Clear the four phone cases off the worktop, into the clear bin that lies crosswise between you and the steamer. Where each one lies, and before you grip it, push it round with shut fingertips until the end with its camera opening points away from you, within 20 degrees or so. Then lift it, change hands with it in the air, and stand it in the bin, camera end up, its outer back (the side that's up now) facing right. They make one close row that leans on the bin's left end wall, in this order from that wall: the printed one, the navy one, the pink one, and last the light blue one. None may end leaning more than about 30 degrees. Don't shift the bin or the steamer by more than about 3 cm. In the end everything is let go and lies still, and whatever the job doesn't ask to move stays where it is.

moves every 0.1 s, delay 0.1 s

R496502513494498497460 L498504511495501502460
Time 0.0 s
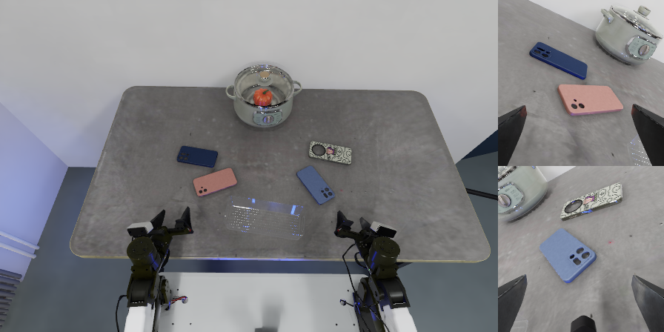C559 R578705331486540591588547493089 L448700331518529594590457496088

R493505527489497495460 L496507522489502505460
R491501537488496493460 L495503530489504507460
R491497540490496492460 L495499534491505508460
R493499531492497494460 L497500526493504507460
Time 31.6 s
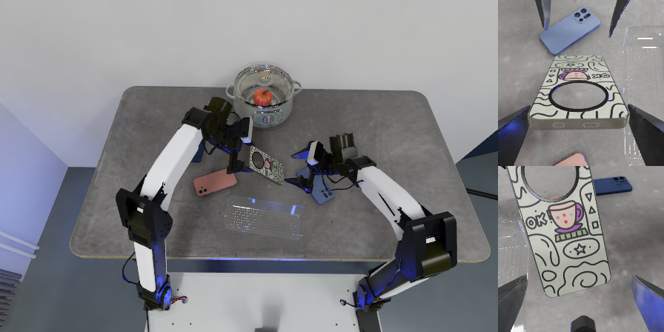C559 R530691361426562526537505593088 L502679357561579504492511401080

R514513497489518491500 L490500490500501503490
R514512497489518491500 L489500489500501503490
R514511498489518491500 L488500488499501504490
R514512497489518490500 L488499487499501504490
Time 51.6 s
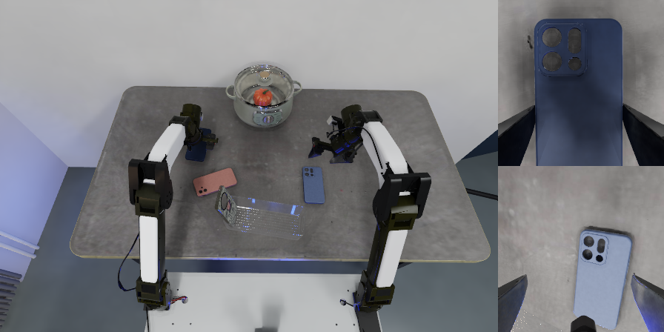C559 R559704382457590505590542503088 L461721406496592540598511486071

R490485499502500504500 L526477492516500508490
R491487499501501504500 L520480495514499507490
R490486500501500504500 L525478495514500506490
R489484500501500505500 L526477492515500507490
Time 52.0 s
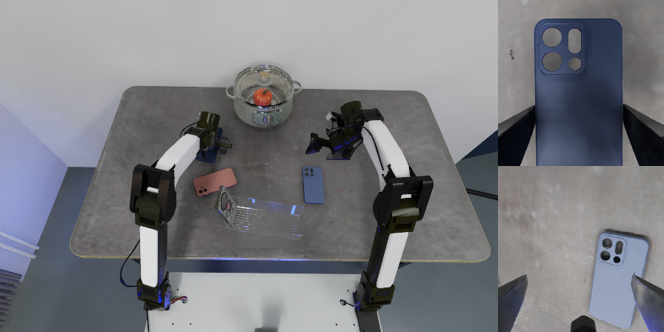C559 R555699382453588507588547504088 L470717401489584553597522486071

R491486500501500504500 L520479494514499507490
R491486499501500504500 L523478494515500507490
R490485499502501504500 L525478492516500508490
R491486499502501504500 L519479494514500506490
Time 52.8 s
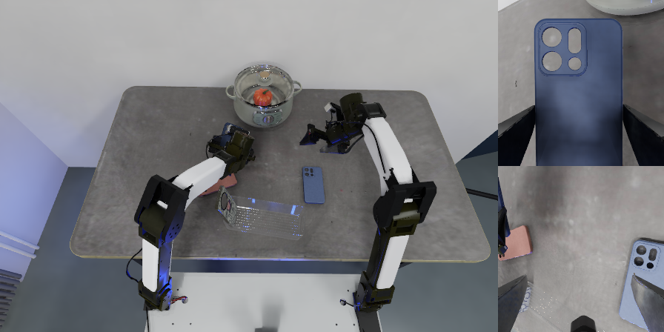C559 R548687383444582512583556508088 L491708393479561577589544490071

R490484500502500505500 L522476491516500507490
R490486500502500504500 L519478492514500506490
R490485501502500504500 L523477491514501506490
R490484502502501504500 L524476490516500507490
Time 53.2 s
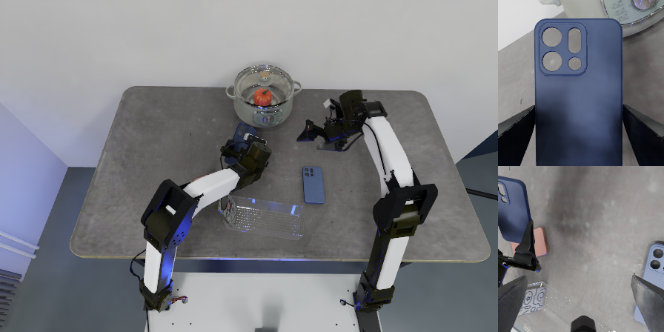C559 R544682383440579514580559509088 L499704390477546586585552495071

R491486501502500504500 L520479491514499506490
R491486501502500504500 L523481490513500507490
R490485502502500505500 L524480489514500508490
R491486502502500504500 L521482490513500506490
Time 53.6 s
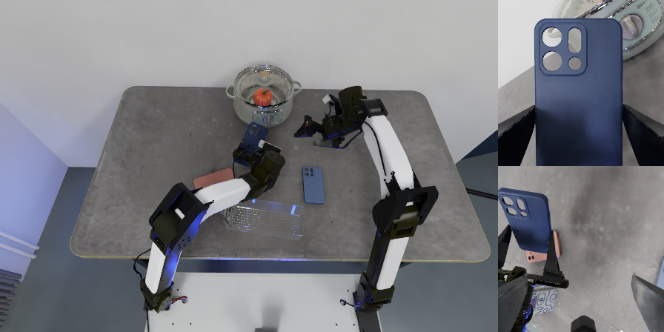C559 R541676383436575516577563511088 L508698386475529592579561502071

R492487501502500504500 L522482489512500506490
R493489501502501503500 L520481490512500506490
R493489502502500503500 L519482490512499505490
R495492502 L515484493509500503490
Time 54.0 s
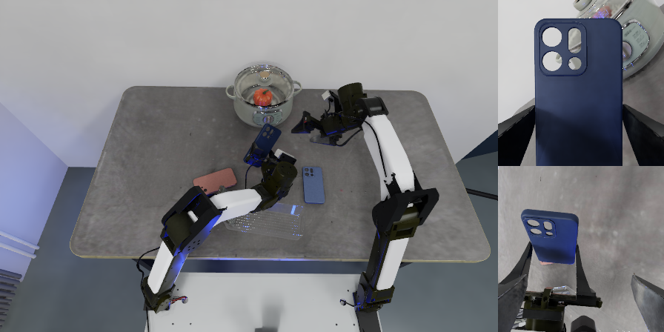C559 R538671383433572518574566512088 L517695382476514596574567508071

R496494501501500502500 L510487495507499503490
R496497501 L509487495506499502490
R496496501501500502500 L508489495506499501490
R497496501 L508490495505499501490
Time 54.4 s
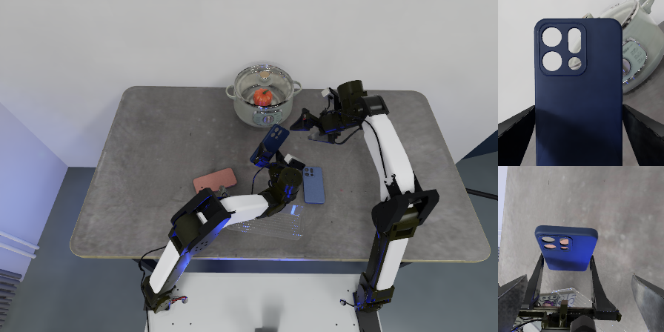C559 R536669383431570518573567513088 L522692380477506597571569512071

R498497501 L505491496504499501490
R497495502 L505492496504499501490
R497496501501500501500 L506492497504500500490
R498498501 L506493497504500500490
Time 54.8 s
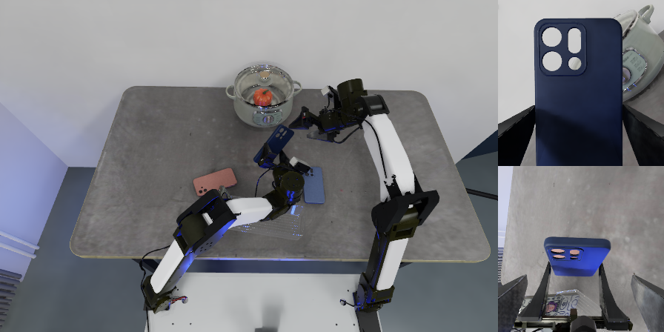C559 R536667383431569519572568514088 L524691379477502597569570515071

R499500501 L504493497
L501495498
L499496499
L499496500
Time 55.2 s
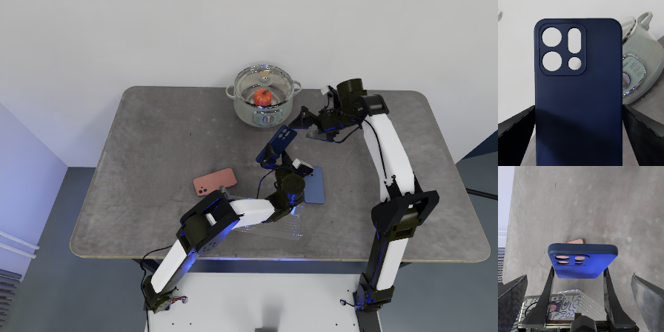C559 R535667383431569519572568514088 L525690379478500597569570516071

L499497500
L499497499
hold
hold
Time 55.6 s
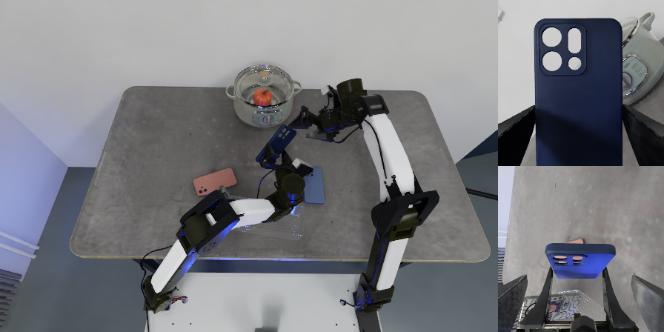C559 R535667383430569519572568514088 L525689379477499597569570517071

hold
R494505505500501501500
R490509509500501502500
R489510510
R491508507
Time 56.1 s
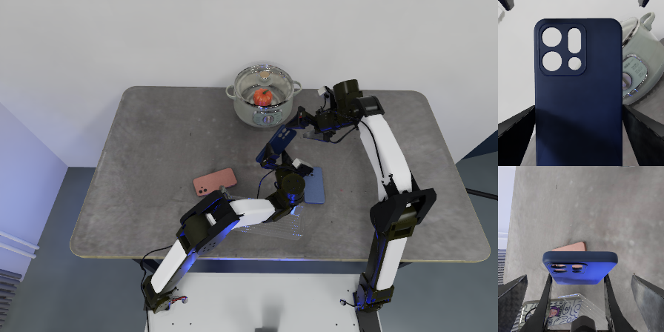C559 R533670386430568520571569513088 L525689379477499597570570517071

R492507504
R493506503
R495506504
R496506504
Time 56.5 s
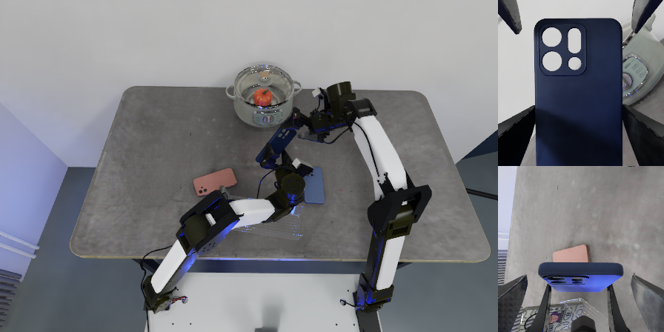C559 R529672387429567519570570514088 L525689379477499597570570517071

R496506504
R496506504
R498505503
R500503502
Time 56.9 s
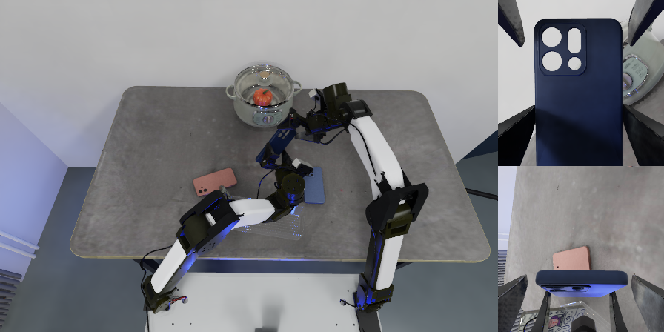C559 R528674387429567519570570514088 L525689379477499597570570517071

R502501502
R502501501
R502501501
R502501501
hold
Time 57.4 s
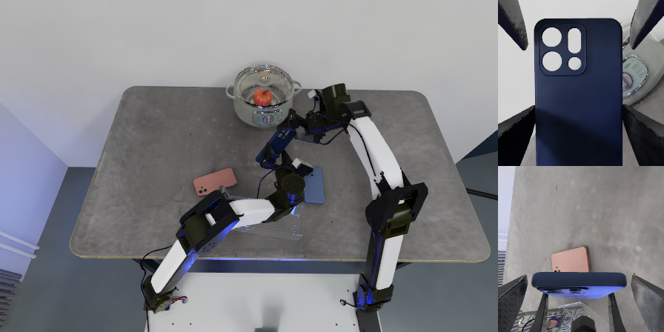C559 R528674388429568519570570513088 L525689379477499597570570517071

hold
hold
R500499500500501500460
R500499500500501500460
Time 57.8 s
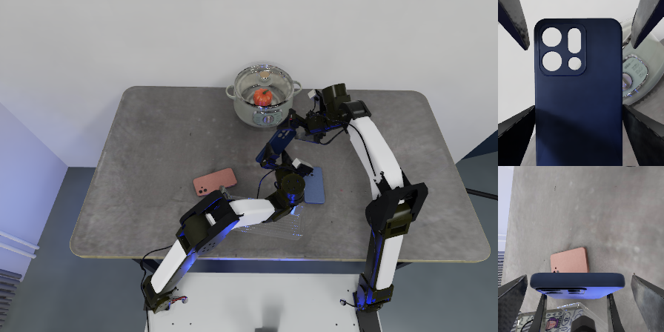C559 R528674388430568520571569513075 L525689379477499597570570517071

R500500500500500500460
R500500501500500500460
R500500500500500500460
R500500500500500500460
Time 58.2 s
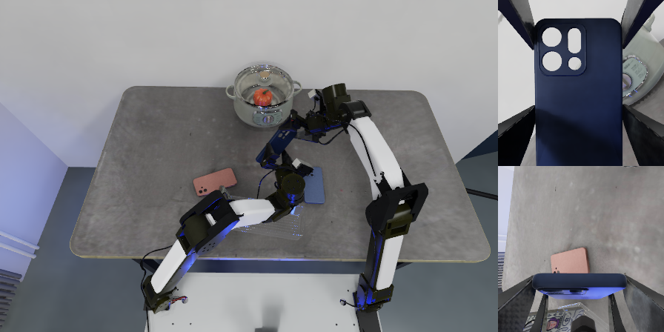C559 R528674388430568520571569513072 L525689379477499597570570517071

R500501501
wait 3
L500501501500499500518
L500501501500499500518
L500501500500500500515
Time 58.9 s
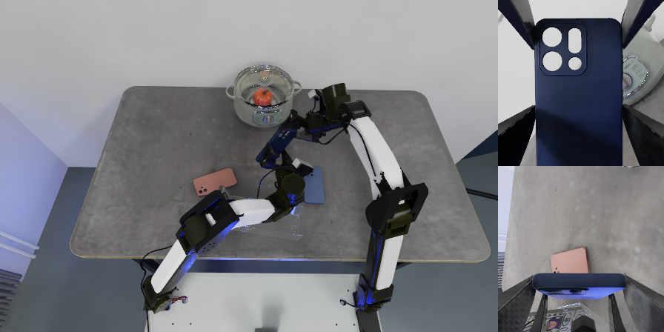C559 R528674388430568520571569513072 L525688379476499597570569518086

L502502500
L502502501
L502501501
hold
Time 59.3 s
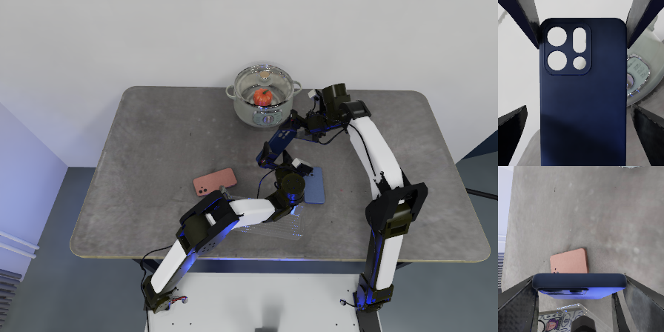C559 R528674388430568520571569513072 L525689379476499597570569518087

L503501485
L506501470
L506498469
L493495476494498494500
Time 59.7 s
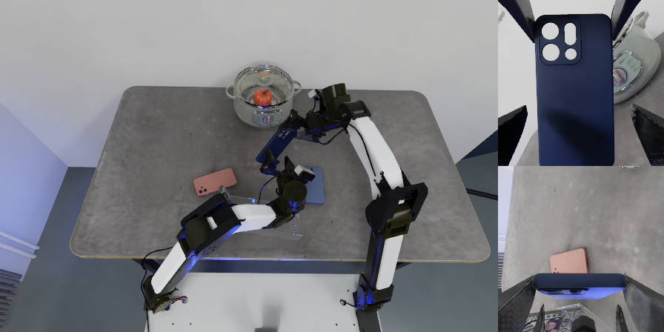C559 R528674388430568520571569513072 L528690370479499598570570516087

L480497480487497490500
L474499484483497487500
L474506487482497487500
L475508489481498487500
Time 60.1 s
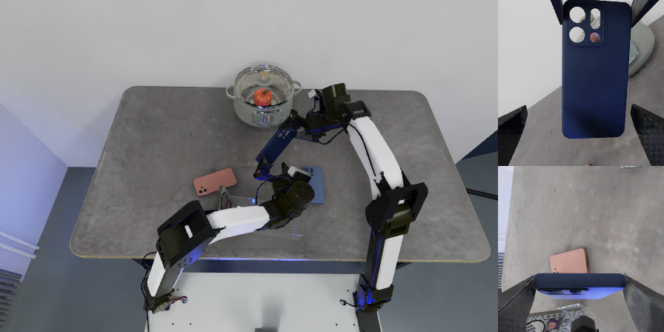C559 R528674388430568520571569513072 L521688364477520595578563505087

L474505489481497487500
L475504490482497487500
L475505490482498487500
L477506492482498487500
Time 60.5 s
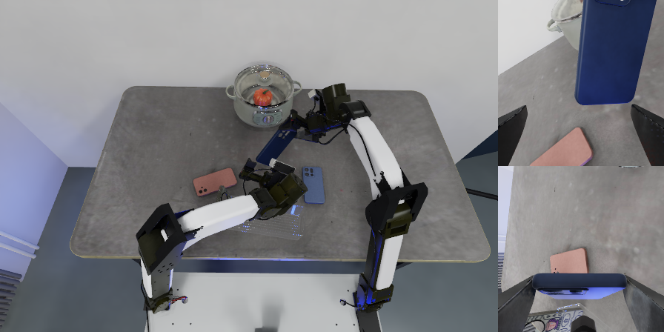C559 R528674388430568520571569513072 L511689361479545587586550494087

L478506494482498487500
L479508496482498487500
L480508497483498487500
L482508499483498487500
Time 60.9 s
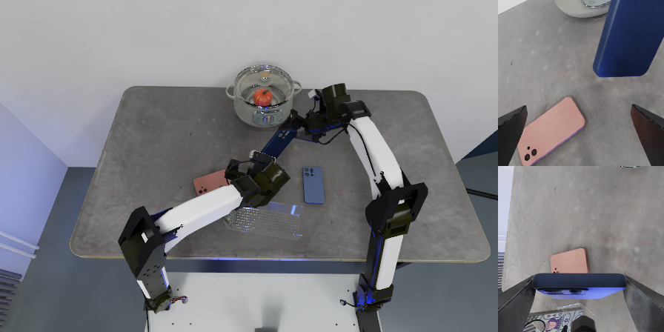C559 R528674388430568520571569513072 L503691360486567573593533487087

L483509500483499487500
L484511502483499487500
L484511503483499487500
L485512504483499487500
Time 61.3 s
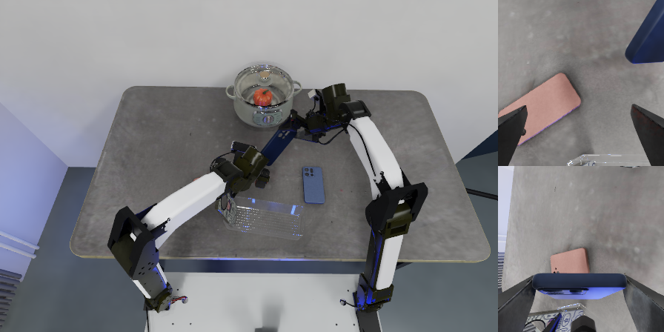C559 R528674388430568520571569513072 L497696361496584555598514485087

L486513504483499487500
R496498492504496499490 L487515505482500488500
R492496484507491497490 L488516505482501488500
R488493479511487496490 L488516506483501488500
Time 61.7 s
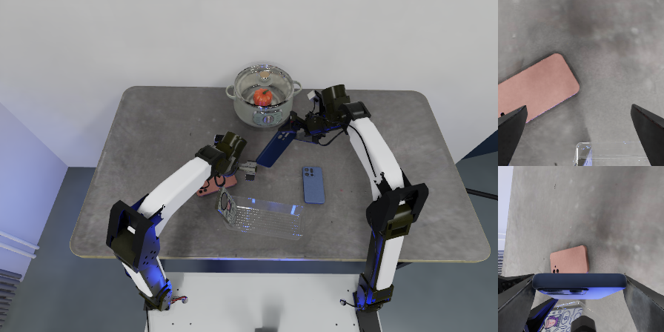C559 R526674385429568518571568518072 L491700364510593534599494487087

R487493476513485495490 L487515506483501488500
R487495475514484494490 L487515506483500488500
R487494476515484493490 L487515505483500488500
R488495476515484493490 L492510502488501492500
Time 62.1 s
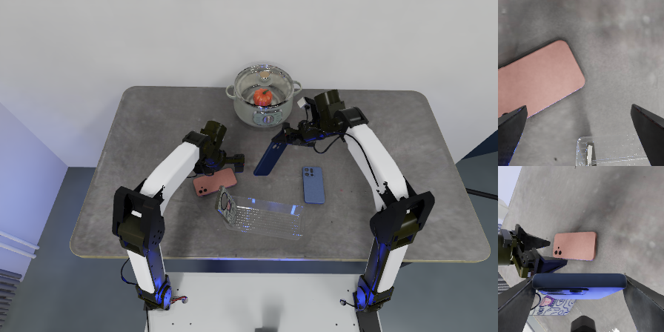C559 R520671374430570515568560542072 L484706368524596513597476494087

R489497476514484494490 L496505500493502495500
R489498475514484494490 L500501499496502497500
R488499476514485494490 L498501500497502497500
R487500476515485494490 L497502500497501498500
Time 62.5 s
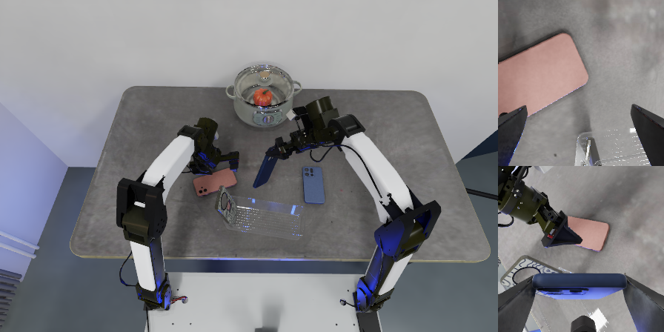C559 R514670363432572511560547564072 L483708369529595505596471495087

R487500477515484494490 L497502501497501498500
R488501477515484494490 L497502501497501498500
R488503477515484494490 L497503500497501497500
R488505477515485494490 L497503500496501497500
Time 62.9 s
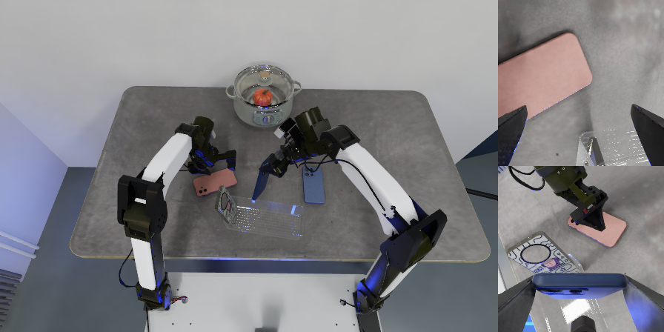C559 R508671351434575509548532582072 L482709369532595502595468498087

R487505478515485494490 L498502501496501497500
R487504478515484495490 L498502501497502498500
R487505478515484495490 L498502500497502498500
R485510478514485494490 L497502500497501498500
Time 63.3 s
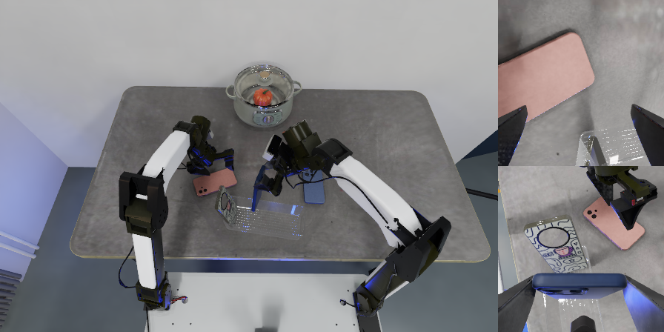C559 R503673340438578508530515594072 L480710371535594498594465499087

R482514479514485494490 L498502500497501498500
R482523489510490495490 L498501500498501498500
R482527499506496497490 L498501500498501498500
R487523505504499498490
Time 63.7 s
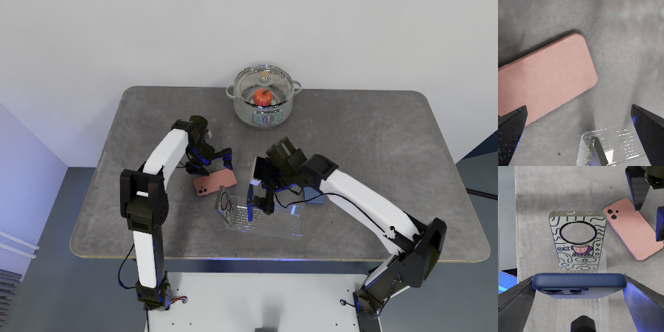C559 R496682333442581508516503599072 L479711371537593495593463501087

R488520506503500499490 L499501500498501498500
R489517506 L499501500
R489517505501501499490 L499501499498502498500
R492512504
